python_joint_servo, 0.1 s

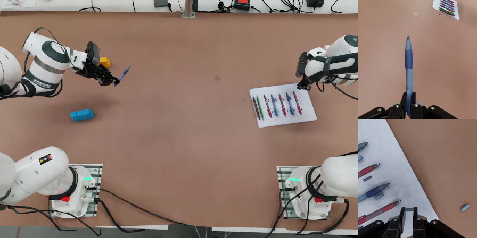R joints -9 14 3 -141 1 155 -77, 477 -576 46, -1 2 -100, 94 -35 -2, 16. L joints 33 0 -38 -143 -59 128 101, 436 339 168, -3 -68 -73, -89 -32 33, 10. Camera -38 56 1038, 32 0 -95, 0 -100 0
right.servo_j([-0.158, 0.253, 0.048, -2.454, 0.015, 2.710, -1.340])
right.gripper.move(0.016)
left.servo_j([0.571, -0.003, -0.665, -2.504, -1.024, 2.239, 1.771])
left.gripper.move(0.010)

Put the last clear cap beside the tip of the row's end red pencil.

right.servo_j([-0.200, 0.192, 0.070, -2.547, -0.031, 2.753, -1.570])
right.gripper.move(0.000)
left.servo_j([0.527, 0.070, -0.708, -2.498, -1.181, 2.286, 1.717])
left.gripper.move(0.000)
